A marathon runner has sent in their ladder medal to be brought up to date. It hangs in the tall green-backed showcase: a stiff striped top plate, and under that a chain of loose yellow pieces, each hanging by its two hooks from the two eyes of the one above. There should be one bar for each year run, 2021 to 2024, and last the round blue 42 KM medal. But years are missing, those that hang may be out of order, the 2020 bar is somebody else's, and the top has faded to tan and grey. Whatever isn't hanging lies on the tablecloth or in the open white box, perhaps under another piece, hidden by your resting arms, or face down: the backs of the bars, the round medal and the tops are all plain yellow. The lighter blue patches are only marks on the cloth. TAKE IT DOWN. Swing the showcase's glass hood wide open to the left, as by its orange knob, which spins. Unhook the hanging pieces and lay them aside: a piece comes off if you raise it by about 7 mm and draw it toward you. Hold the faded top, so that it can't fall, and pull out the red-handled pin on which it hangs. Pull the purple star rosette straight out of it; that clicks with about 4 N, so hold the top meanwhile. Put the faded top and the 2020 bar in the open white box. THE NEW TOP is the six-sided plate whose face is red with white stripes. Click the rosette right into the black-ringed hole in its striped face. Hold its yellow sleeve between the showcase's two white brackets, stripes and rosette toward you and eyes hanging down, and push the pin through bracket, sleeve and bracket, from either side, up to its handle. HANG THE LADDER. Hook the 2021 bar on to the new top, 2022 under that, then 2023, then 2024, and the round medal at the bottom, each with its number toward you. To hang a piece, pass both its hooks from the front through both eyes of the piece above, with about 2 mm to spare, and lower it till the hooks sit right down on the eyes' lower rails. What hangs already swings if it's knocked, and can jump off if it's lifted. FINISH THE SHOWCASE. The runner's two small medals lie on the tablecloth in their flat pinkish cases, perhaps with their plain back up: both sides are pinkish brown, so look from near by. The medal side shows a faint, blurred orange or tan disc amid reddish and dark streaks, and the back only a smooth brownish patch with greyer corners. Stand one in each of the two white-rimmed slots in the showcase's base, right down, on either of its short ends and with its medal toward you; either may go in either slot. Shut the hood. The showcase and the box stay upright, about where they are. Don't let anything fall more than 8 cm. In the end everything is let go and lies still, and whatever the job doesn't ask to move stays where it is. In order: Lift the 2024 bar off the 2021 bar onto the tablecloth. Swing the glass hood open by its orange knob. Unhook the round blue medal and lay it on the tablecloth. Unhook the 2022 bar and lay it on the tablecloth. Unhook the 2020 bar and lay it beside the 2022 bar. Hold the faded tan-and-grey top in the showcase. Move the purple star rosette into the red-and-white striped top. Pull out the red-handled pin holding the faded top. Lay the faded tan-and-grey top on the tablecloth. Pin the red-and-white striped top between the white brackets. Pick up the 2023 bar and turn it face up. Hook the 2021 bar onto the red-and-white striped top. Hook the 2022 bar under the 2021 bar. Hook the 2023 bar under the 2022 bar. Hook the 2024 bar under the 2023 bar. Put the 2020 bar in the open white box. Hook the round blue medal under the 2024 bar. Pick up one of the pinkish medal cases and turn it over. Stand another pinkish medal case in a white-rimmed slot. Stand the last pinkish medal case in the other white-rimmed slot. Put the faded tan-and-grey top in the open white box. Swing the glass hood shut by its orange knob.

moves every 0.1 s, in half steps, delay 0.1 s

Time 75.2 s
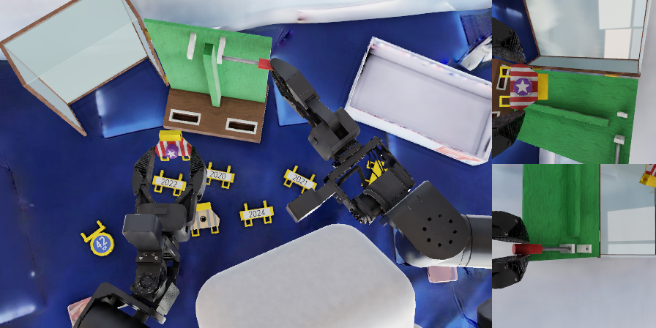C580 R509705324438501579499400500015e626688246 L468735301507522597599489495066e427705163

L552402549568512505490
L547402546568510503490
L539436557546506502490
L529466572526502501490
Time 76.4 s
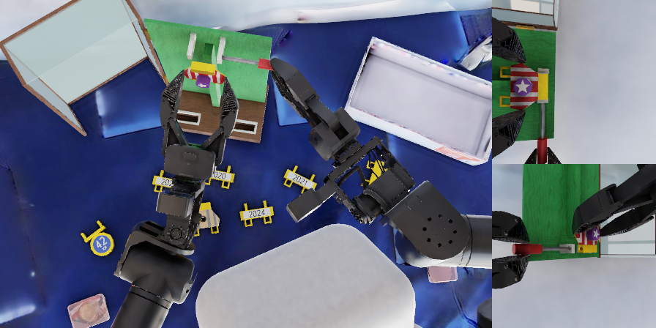C580 R509705324438501579499400500015e626688246 L483711324517467593598499482066e440720188

hold
L499498504498498502490
L501500510
L501498510496498501490
L501500506e487498506
L500494500e487498504
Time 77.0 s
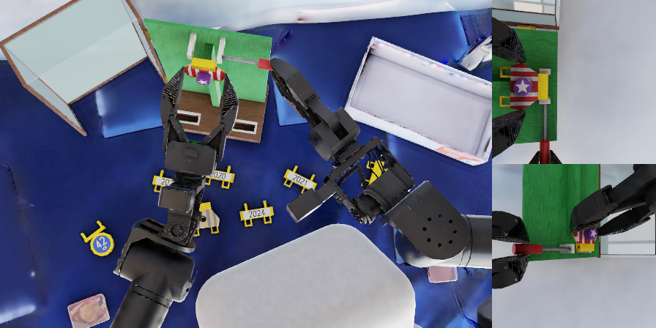C580 R509705324438501579499400500015e626688246 L482712326516469594599500483066e439720188

hold
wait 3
L501500504
L503500510
L501500508
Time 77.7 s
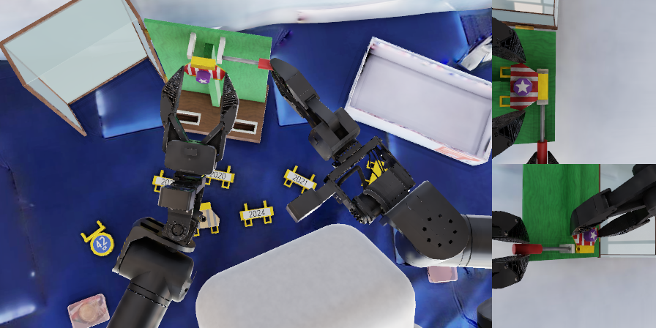C580 R509705324438501579499400500015e626688246 L483711326516469594599500483066e438719189

L501502506500498502490
L501502510e488500515
L501500508e486498516
L503500508
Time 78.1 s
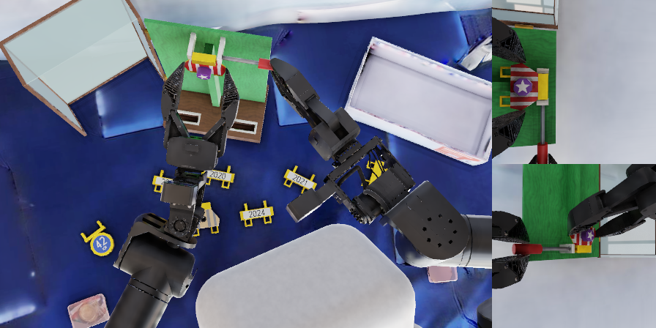C580 R509705324438501579499400500015e626688246 L483711328515470594599501484066e438720191

L503500510
L501500508
hold
hold
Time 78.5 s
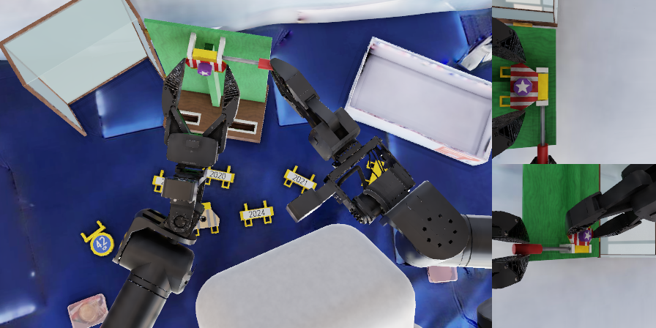C580 R509705324438501579499400500015e626688246 L483711329516470594599501484066e437720193

hold
hold
hold
L500502502498498500490
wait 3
